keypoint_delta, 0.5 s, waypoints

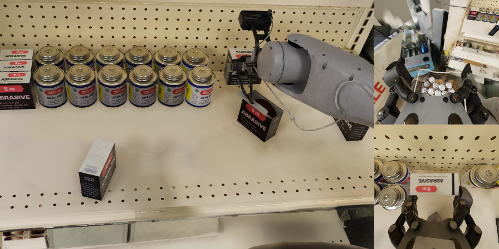R 207 619 808, -13 65 75, 99 1 16, 94. L -359 525 -109, -46 27 85, 88 0 48, 121. Camera 706, 7 72 69, 100 -9 0

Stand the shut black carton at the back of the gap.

R497537551544501510465500493
